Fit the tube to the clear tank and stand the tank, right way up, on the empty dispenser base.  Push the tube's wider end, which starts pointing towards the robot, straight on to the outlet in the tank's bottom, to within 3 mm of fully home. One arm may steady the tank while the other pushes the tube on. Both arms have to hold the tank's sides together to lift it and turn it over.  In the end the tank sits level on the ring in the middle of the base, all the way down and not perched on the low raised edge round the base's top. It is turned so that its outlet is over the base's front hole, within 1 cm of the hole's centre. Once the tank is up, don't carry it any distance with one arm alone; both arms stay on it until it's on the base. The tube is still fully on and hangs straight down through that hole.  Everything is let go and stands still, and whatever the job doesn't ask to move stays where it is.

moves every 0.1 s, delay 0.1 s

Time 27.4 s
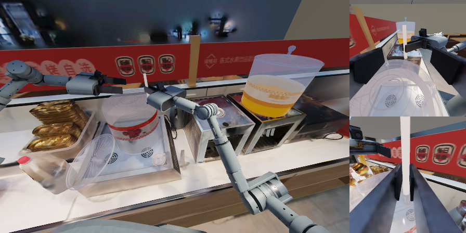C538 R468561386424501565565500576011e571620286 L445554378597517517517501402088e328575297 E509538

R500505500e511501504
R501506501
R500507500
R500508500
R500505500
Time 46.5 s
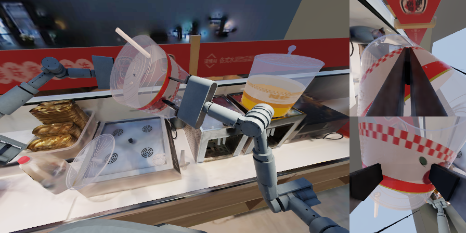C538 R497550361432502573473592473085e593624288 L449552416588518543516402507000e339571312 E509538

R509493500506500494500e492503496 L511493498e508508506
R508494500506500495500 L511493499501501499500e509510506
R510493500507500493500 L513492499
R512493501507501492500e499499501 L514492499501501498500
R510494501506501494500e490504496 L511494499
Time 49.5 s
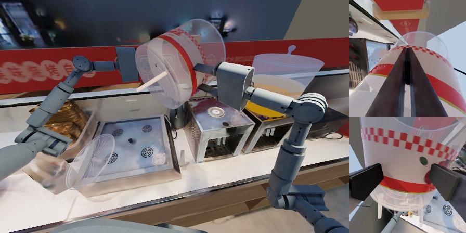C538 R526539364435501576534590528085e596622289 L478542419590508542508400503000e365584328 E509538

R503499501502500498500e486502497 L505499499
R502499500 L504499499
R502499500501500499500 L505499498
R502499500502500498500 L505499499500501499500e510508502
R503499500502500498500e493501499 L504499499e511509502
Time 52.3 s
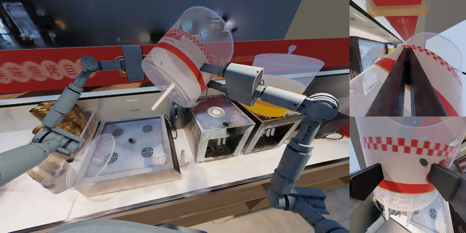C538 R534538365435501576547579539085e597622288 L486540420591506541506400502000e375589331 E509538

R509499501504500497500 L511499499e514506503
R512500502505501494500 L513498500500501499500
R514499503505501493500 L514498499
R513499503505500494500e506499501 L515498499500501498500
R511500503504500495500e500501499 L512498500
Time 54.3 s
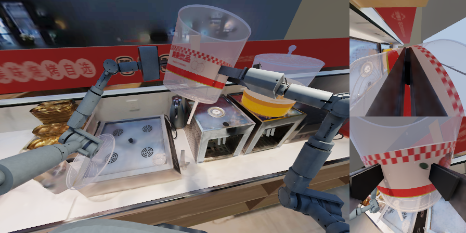C538 R553538369436501577567550555085e607622288 L504539423590501543501400500000e395594334 E509538

R503500501501500498500 L505500498e511506499
R503500501 L505499499
R503499500502500499500e494500501 L504499499
R502499500502500499500e493501500 L504499499500500499500
R502499501501500499500 L504500499
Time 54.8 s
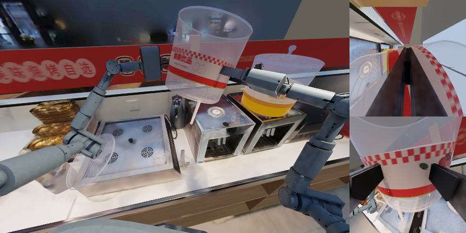C538 R555538370436501577568548556085e608622288 L506539424590500544500400500000e398595334 E509538

R503500501 L505500498500499500500
R503500500501500498500 L505500499
R503499500 L505500499e510504499
R503499501502500499500e496500500 L504500499e511505499
R502500501e495501500 L505499499
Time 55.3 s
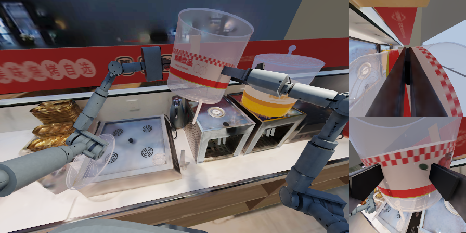C538 R557538370436501577569545557085e608622288 L508539424589500545500400501000e400596334 E509538

L503499498
L502499498
L502499499
L502500499
L502499498
L501499498
L501500498
L502500498
L502499498
L502499498
L501499499
L502499498
L502500498
L501500498
L502499498
L502499499
L502500498
L502500498
L501499498
R506499501501500498500 L507499499501499499500
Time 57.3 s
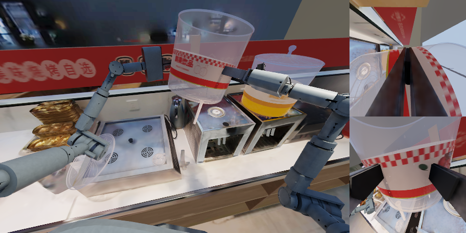C538 R557538370436501577569545557085e608622288 L508539424589500545500400501000e402597334 E509538

R511499502502500497500 L513499501501498499500
R513499503503500497500 L515500500500498499500
R514500503502500498500 L515500500500498499500
R514500503502501498500 L515500500501498499500
R513500503502501497500 L515500500
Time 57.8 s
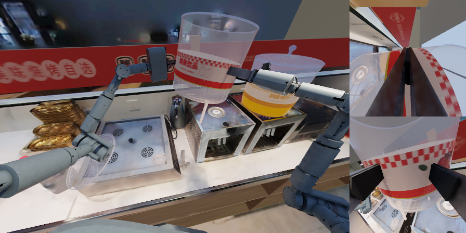C538 R563538371436501577571540558085e611621287 L514539425587499549499400499000e407598333 E509538

R513499503502500497500 L515500500500498500500
R508499502e499499501 L509499499e516504498
R508500502501500499500e498500500 L509499499e516504497
R511499503502500498500 L514498501501499499500
R513499503502500498500 L515499501501498499500
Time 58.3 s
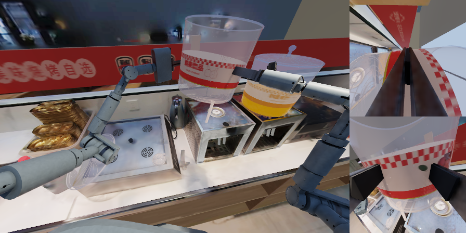C538 R569538373437501577573535559085e614621287 L520540426585498552499400498000e415600332 E509538

R513500503502500498500 L515500500500498499500
R514500503502501498500 L515500501500498499500
R514500503502501498500 L515499501
R513500503502500498500 L515499500501498499500
R510499503502500498500 L512499500
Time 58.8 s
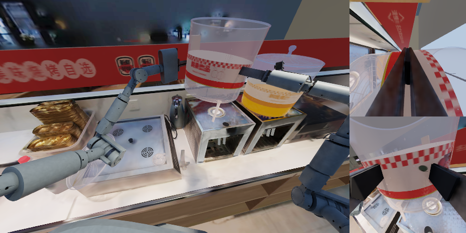C538 R577538374437501578574530560085e618620287 L527540428583496556497400497000e422601331 E509538

R509500503 L512500500
R510500502501500498500 L511499500500499500500
R509499502502500498500 L511499500
R508499502 L510499500e499494503
R507500502501500498500 L509499500500499500500e497494504
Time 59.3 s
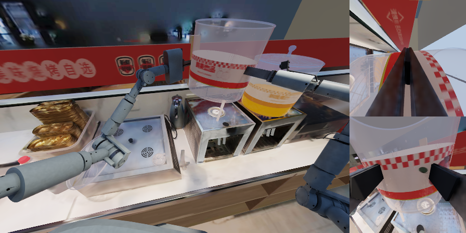C538 R581538376437501578575527560085e621619286 L532541429582496558497400498000e427600331 E509538

R506500502 L508499500
R506500501 L508499499
R505500501501500499500 L507499499
R505499501 L506498499
R504500501 L506498500500499500500
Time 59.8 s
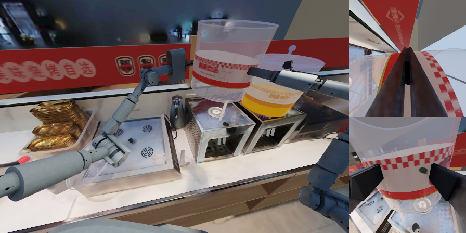C538 R585538376437501578576524561085e623619286 L535541430581497559497400498000e427598332 E509538

R504500501501500499500 L506498500
R503499501 L506498499e495496504
R503499501 L505499499e492495504
R503500500 L504499499
R502500500501500499500 L504499499
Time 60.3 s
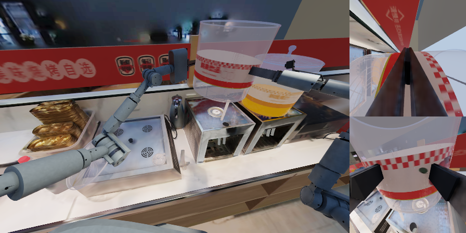C538 R587538377437501578576524561085e624618286 L537541430580497560497400499000e427597332 E509538

R502500501 L504499499
R503500501 L504499499501499500500
R503499501 L504498499
R503499501501500499500 L505499498e496496503
R502500500 L505499499e495495504
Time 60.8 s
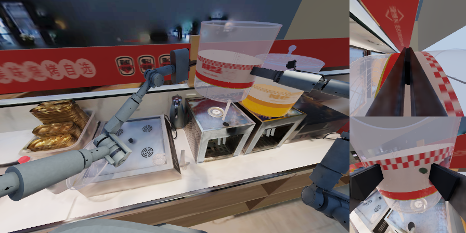C538 R588538377437501578576522561085e625618286 L539541431579496561497400498000e429597332 E509538

R502500500 L504499499
R503500501 L504498499
L503498499
L502498498
L502498498
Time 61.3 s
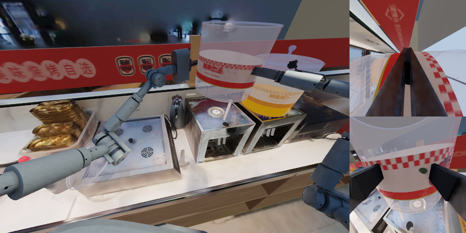C538 R590538377437501578576522561085e626618286 L540541431580497561497400498000e428596333 E509538

L502498498
L501499498
L501499498
L502498499
L502498499
L501499498
L501499498
L502498498
L501498498
L501498498
L502498499
R500504501501500498500 L502505499498500501500
R501509501502500497500 L503511500496500503500
R501510501502500497500 L503510500496500503500
R501510502501500497500 L502509500496500504500
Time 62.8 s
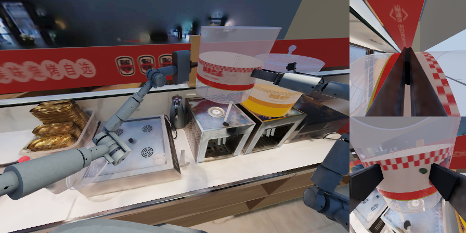C538 R590541378437502578577518561085e626620284 L540545431579503561501400502000e428595333 E509538

R501511502501500497500 L503511500496500504500
R501510501501500497500 L503509500497500503500
R500511500 L502510499497501504500e495493504
R500513500 L502511498496501504500e494491505
R500514500 L501511499496500505500
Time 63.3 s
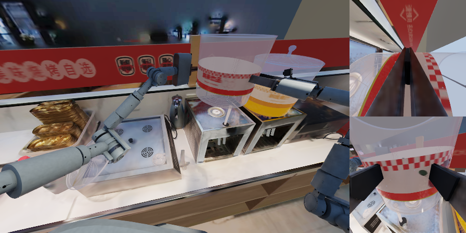C538 R591547379437503578577515561085e626623281 L541552432579514560509401511000e428592334 E509538

R499512500 L501509499497500504500
R499513500 L502509498497501504500
R500514500 L502511498496501505500
R499514500501500499500 L501510499497500505500
R499514500 L501510499497500505500
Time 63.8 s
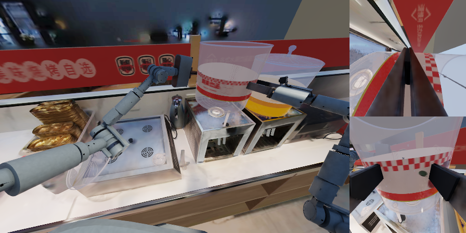C538 R591554379438503578578514561085e625628277 L541559432577526559519403518000e427588336 E509538

R499515500 L502512499496501504500
R500511500 L502508499497501503500
R500510500 L501507498497500504500
R499511500 L501509498497500504500
R499512500 L502509499497501503500
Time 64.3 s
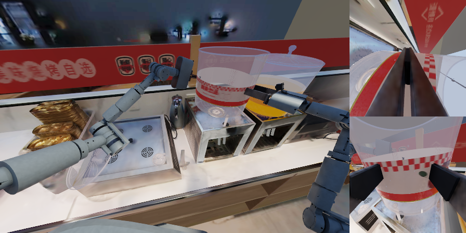C538 R591560379438503578578514561085e623631273 L540565432575535557526406524000e427585337 E509538

R500511500 L502507499497501503500
R500509500 L502506499498500503500
R499508500 L502505499498500503500e508497499
R499507500 L502505499498501503500
R500506500 L502504498498501502500
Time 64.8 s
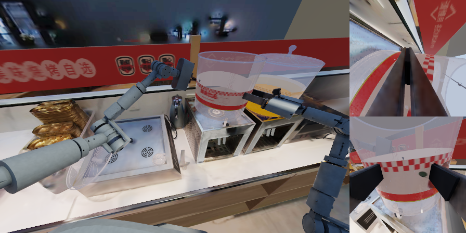C538 R591566379438503578578514561085e622634269 L541570432572543554532410530000e429582337 E509538

R500505499 L501503498
R499505499 L502502499499500501500
R499505500 L502503499
R499504500 L502502498499501501500
R500504500 L502503499499501502500
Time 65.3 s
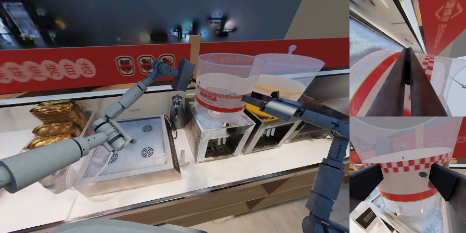C538 R591569379438503578578514561085e621636267 L540573432571547553534412532000e430581337 E509538

R500503500 L502501499
R499503500 L502501498499500501500
R499503500 L502502499
R500503500 L502500499499501501500
R500503500 L502501499
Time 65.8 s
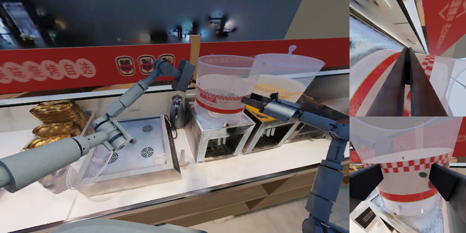C538 R591570379438503578578514561085e621636266 L540575432570550552537414534000e431579338 E509538

R499503500 L502500499500500501500
R499502500 L502501498
R499502500 L502502499499500501500
R500503499 L501502499
R500503499501500499500 L502501498499501501500
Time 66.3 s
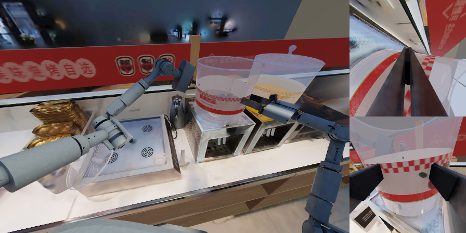C538 R591572379438503578578514561085e620637265 L541576432568552551539415535000e432578338 E509538

R499503500 L502501498
L502499499
L502499499
L502499499
L502498499
L501498499
L502498498
L502498498
L502499499
L502499499
L502498499
L502498499
L501498498
L501498498
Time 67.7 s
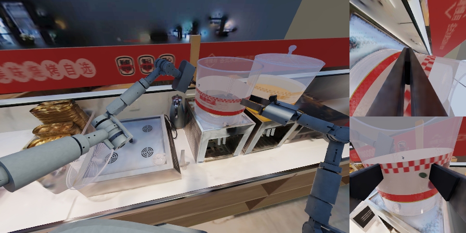C538 R591573379438503578578513561085e620638265 L541577432568553550539415536000e432577338 E509538

L502498499
L502498499
L501499498
R499500499501499499500 L501499498
R499502500 L502500499
R500503500 L502501499
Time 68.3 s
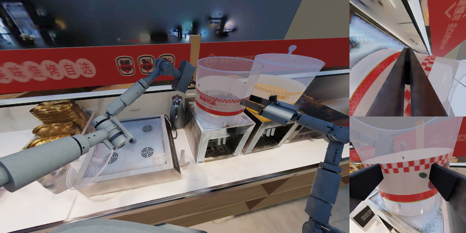C538 R591573379437503578578512562085e620638265 L540577431568553550540415536000e432577338 E509538

R500503499 L502502498
R499503500 L502502498
R499503500 L502502499
R499503500 L501502499
R499503500 L501501498
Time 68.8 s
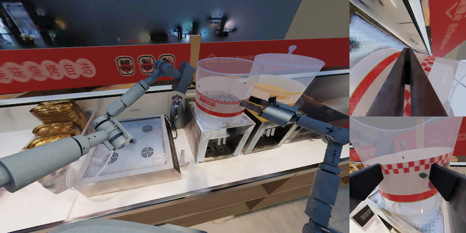C538 R591575379437503578577512562085e620638264 L540578432568553551539415536000e432578338 E509538

R499502500 L502501498
R500503500 L502502499
R500503500 L502503499
R499503500 L502502498
R499503500 L501502499
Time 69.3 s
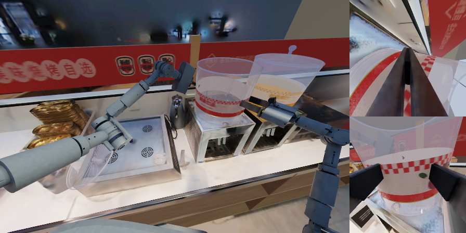C538 R591575379438502578578512562085e620639263 L541578432568552551539415535000e432579338 E509538

R500502499 L501502500
R500501498 L500502500
R500501499
hold
hold
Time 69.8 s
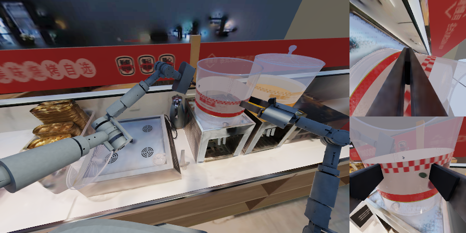C538 R591575378438502578578510562085e620639262 L541578432569552551538414535000e431579338 E509538

hold
R504500494 L496500505
R509500489 L492500510
R516500482 L482492505
R520498477 L474485498
R522497476 L473482493
R522496475 L474481490
